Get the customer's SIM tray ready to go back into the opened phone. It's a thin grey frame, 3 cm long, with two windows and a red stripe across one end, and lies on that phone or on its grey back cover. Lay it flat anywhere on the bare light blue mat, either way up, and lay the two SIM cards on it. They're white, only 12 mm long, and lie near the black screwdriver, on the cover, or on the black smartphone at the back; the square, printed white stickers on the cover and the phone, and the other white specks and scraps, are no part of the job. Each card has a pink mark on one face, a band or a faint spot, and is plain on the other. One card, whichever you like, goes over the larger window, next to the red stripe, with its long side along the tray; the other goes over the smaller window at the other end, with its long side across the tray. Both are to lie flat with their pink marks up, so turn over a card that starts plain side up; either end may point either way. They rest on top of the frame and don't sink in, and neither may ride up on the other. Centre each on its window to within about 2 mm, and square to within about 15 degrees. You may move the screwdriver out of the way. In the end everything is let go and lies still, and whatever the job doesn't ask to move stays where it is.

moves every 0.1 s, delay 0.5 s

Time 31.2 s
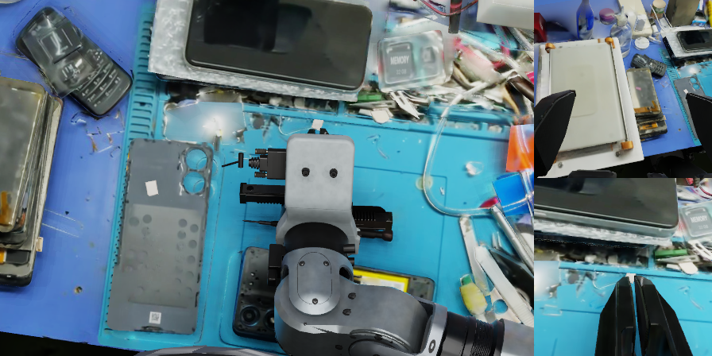C584 R513712281504558582600499496002e556676229 L428650255528558577594498467082e428638182

R500501502500505500516
R501502503500510500516
R502502503500511500509
R505502503500512499500
R504503503500512499500
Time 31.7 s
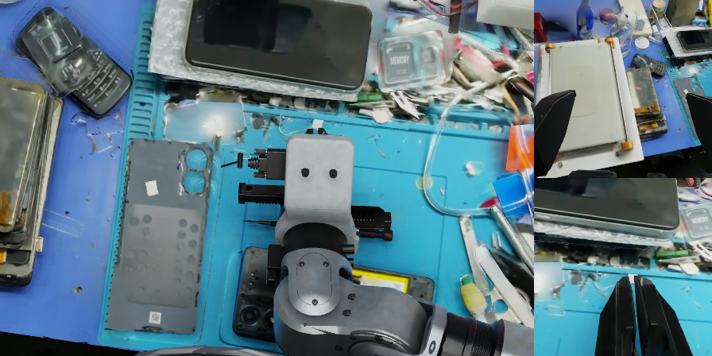C584 R513712281504558582600499496002e555677229 L428650255528558577594498467082e428638182

R503503502500509499500
R504503502500508498500e487507492
R504503502500508498500e486507491
R503503503500508498500
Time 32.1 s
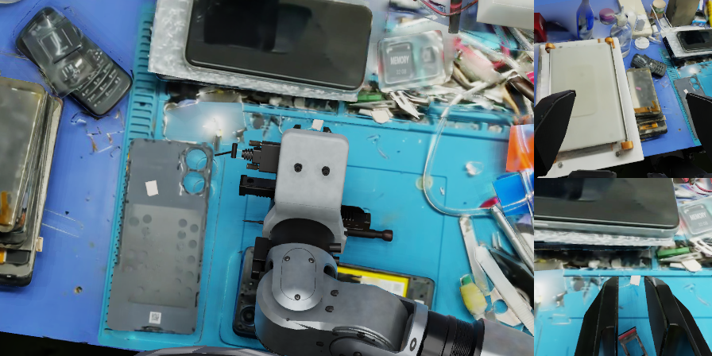C584 R512712282511558581599501487017e552678229 L428650255528558577594498467082e428638182

R504502504501506498500
R502504502500505499500
R501503501500503500500
R500503500e494503494
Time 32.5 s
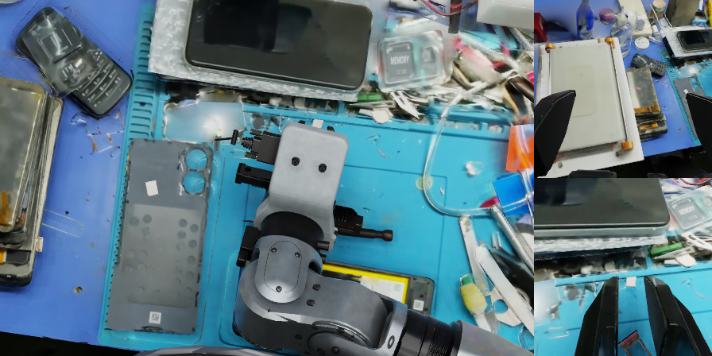C584 R513713282521558579596501474017e547680228 L428650255528558577594498467082e428638182

Re496502494
hold
hold
hold
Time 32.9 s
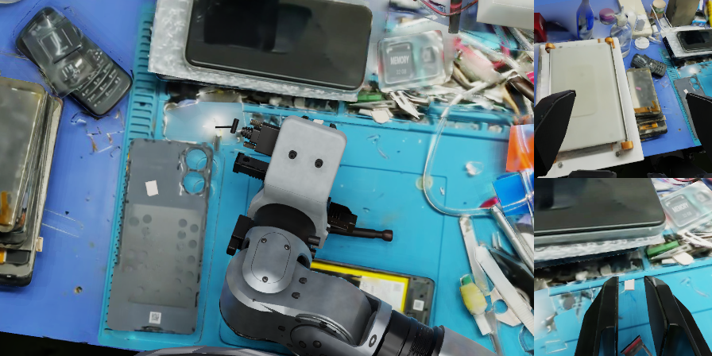C584 R514714283527558577595500467017e544682226 L428650255528558577594498467082e428638182

hold
hold
hold
hold
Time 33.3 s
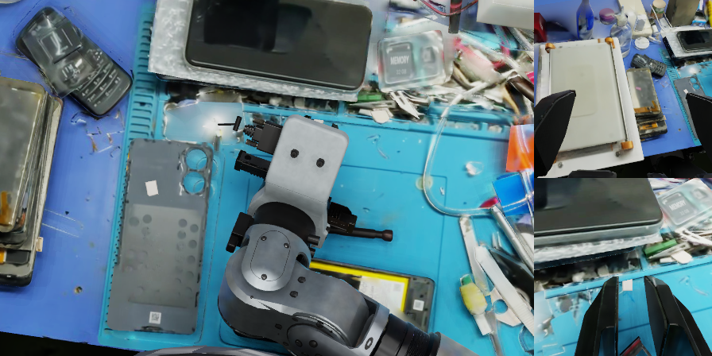C584 R514714283528558577594500466017e543682225 L428650255528558577594498467082e428638182

hold
hold
R500501500
R499503500
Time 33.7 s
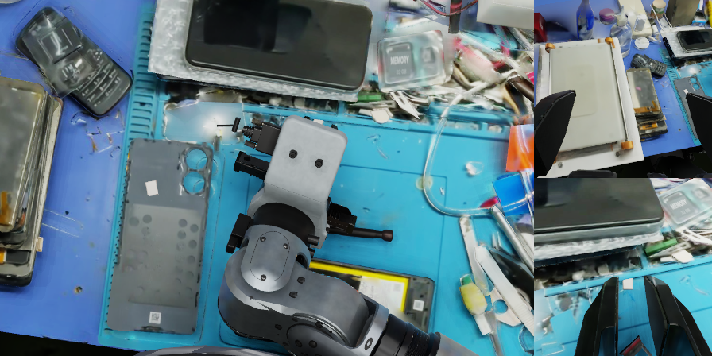C584 R514715283527558577594499467017e543682225 L428650255528558577594498467082e428638182

R499504500
R499504500
R500504500e494503493
R500504500e494503491
R502505500
R503504501
R502503500
R501502499
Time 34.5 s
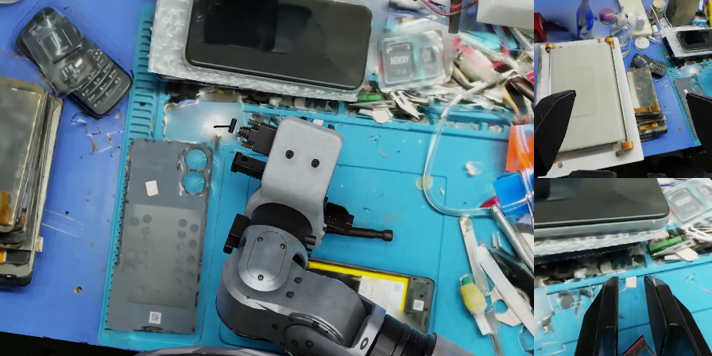C584 R513716283527557577595500468017e542683225 L428650255528558577594498467082e428638182

R501502499
R501502499
R501502499
R501501499
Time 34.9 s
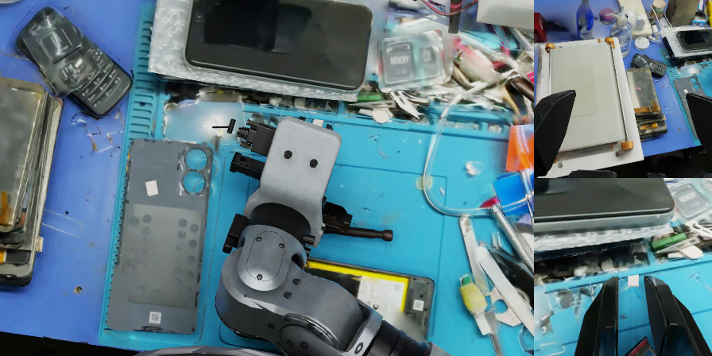C584 R513717283527557578595499468017e541683223 L428650255528558577594498467082e428638182

R501501499
R501501499
R501501499
hold
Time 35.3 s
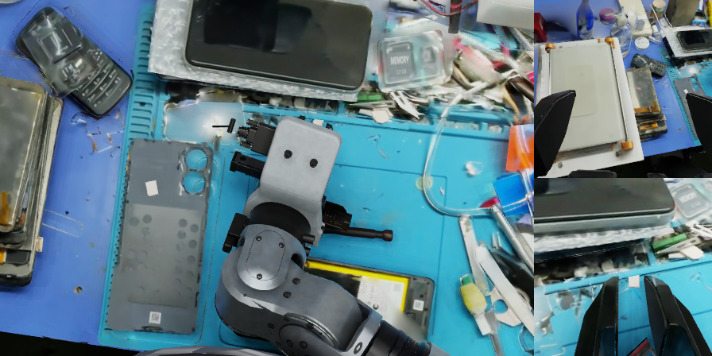C584 R513717283527557578595500467017e541683223 L428650255528558577594498467082e428638182

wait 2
R500501499500500499489
R500501499500500499489
R499502498500500500494
R497501497
R497501495
R497500494
R497497495e495502491
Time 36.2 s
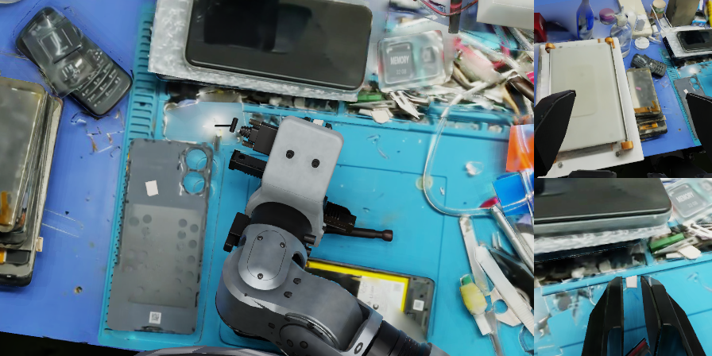C584 R514717283528557577594499466009e541683223 L428650255528558577594498467082e428638182

R497494496e495502492
R495492498500495499500
R492489501501490499500
R489489502502484501500
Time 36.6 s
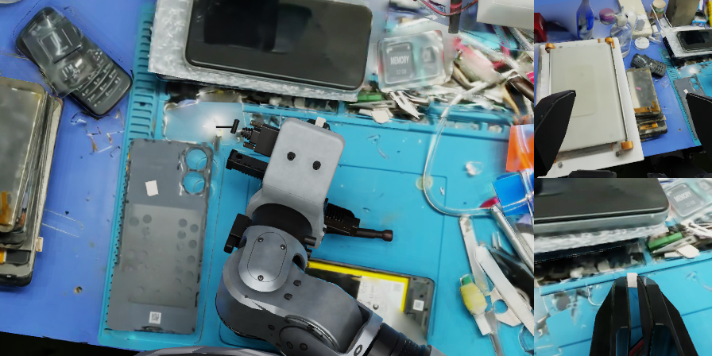C584 R514717283528557577594500466006e540683222 L428650255528558577594498467082e428638182

R486491501501479502500
R486491501501478502500
R486491500501479502500
R487492500501483502500
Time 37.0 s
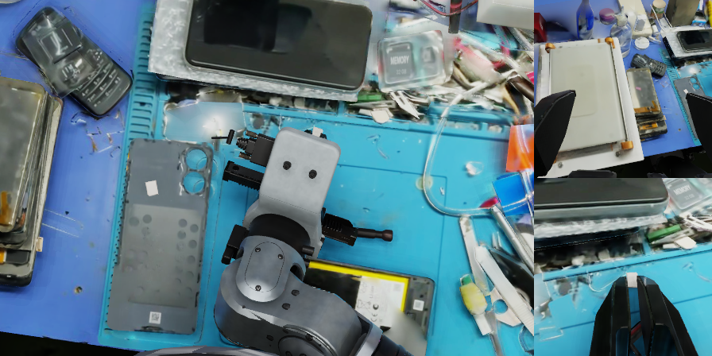C584 R513716281526558578595498470006e542683220 L428650255528558577594498467082e428638182

R489493501501485502500
R489493501501486502500
R491493501501486501500
R491494501501488502500
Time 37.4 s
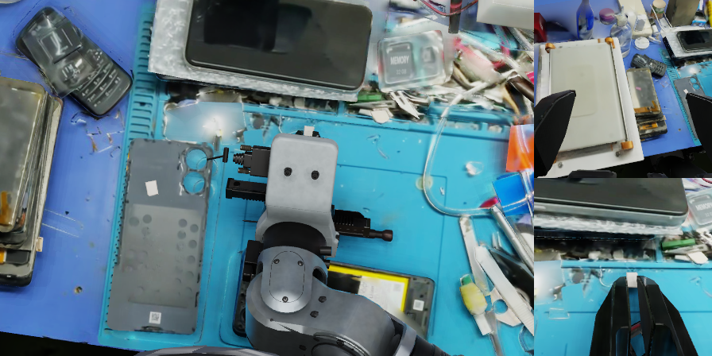C584 R511714281509558581600498491006e547682221 L428650255528558577594498467082e428638182

R492494502501488502500
R492494502501488502500
R492493502502487501500
R492493502502488501500
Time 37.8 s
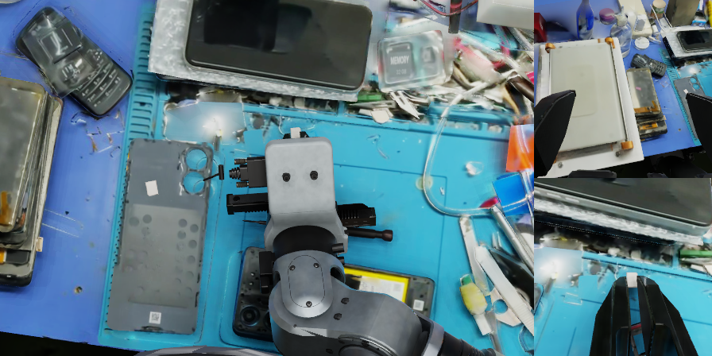C584 R508713280494558581600498509006e552680222 L428650255528558577594498467082e428638182

R493493502501488501500
R493493502501488501500
R493494502501487501500
R493494502501488502500
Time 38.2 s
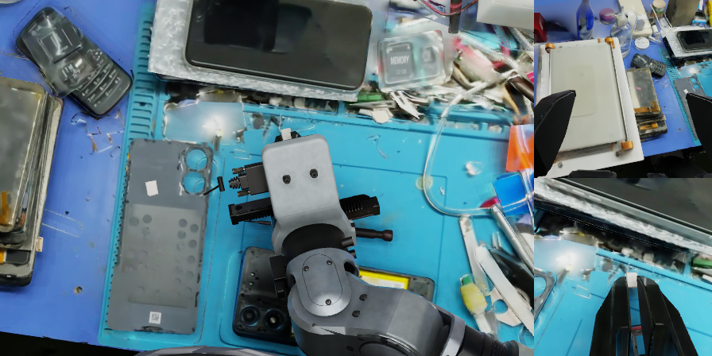C584 R506713280482559579597499523006e556678224 L428650255528558577594498467082e428638182

R495494503501493502500
R496494503502497502500
R497494504
R498494504
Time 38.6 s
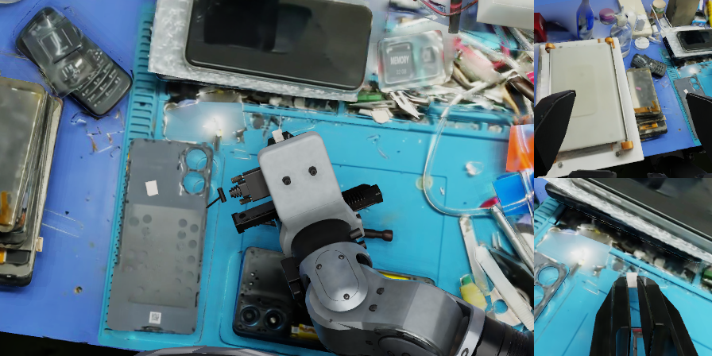C584 R505712279471559575593499537006e560675226 L428650255528558577594498467082e428638182

R499494505
R499494505
R499495505
R499496504
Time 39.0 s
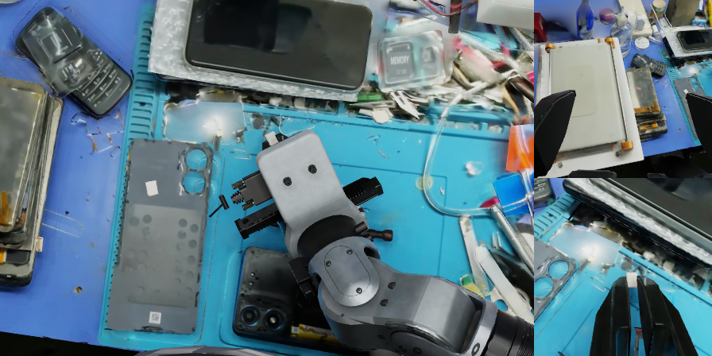C584 R503712279464559572589500545006e561674227 L428650255528558577594498467082e428638182

R500497503
hold
hold
hold
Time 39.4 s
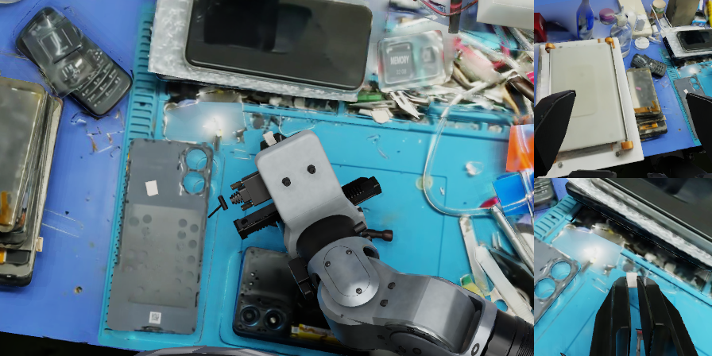C584 R503712279463558573589500545006e561674227 L428650255528558577594498467082e428638182

hold
Re500500501
R499498502502499499500e500500501
R498495504504498499500e500500502
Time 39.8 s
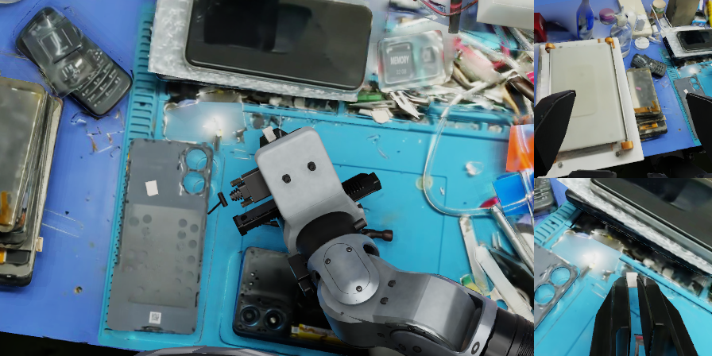C584 R503711280463557573589500545006e561674228 L428650255528558577594498467082e428638182

R497493506506496499500e500499502
R495490508509495499500e500499503
R493487510511494498500e500499504
R492484511514492498500e500498505
R491483511515491497500e500498505
R490481511517489496500e500498505
R487478510519488495500e500498506
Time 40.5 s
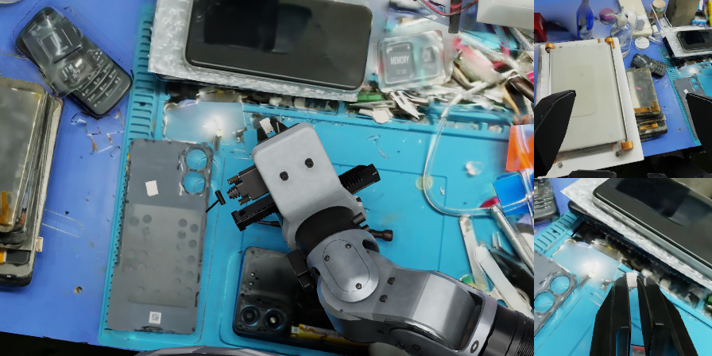C584 R502709282461553575588497547006e561673228 L428650255528558577594498467082e428638182

R486477509521486494500e500497506
R484476506522484493500e500496507
R483476503523483492500e500496507
R481477500523482490500e500496507
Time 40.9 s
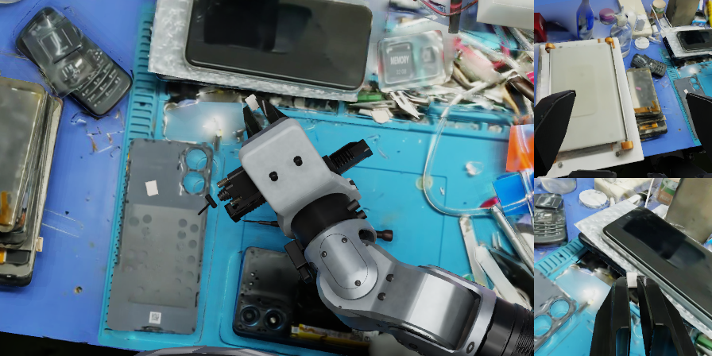C584 R499703286455541579583487554006e561673230 L428650255528558577594498467082e428638182

R480479496524481488500e500496507
R480482493525480486500e500495508
R480485489525479484500e500495508
R480490486525478482500e500495508
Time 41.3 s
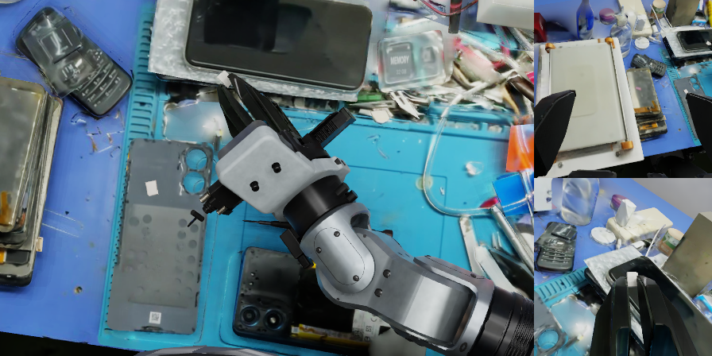C584 R493694289442525578571468563006e561672232 L428650255528558577594498467082e428638182

R481494485526478480500e500495508
R484500484526479478500e500494508
R487506484526480476500e500494508
R491512485526480475500e500494508
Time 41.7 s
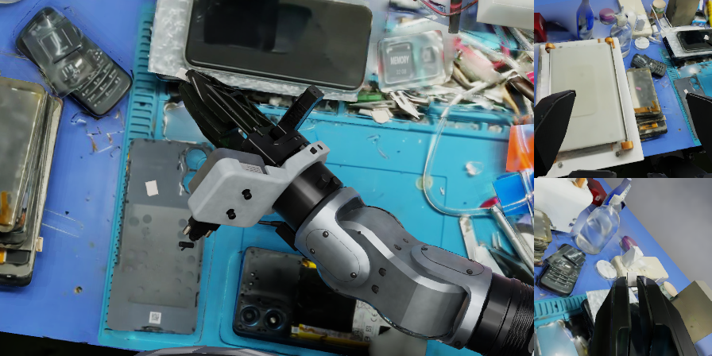C584 R486686287427512567550441564006e561670235 L428650255528558577594498467082e428638182

R494516487526481473500e500494508
R498520490526483471500e500494508
R503523494526485470500e499494508
R508525500526487470500e500493507
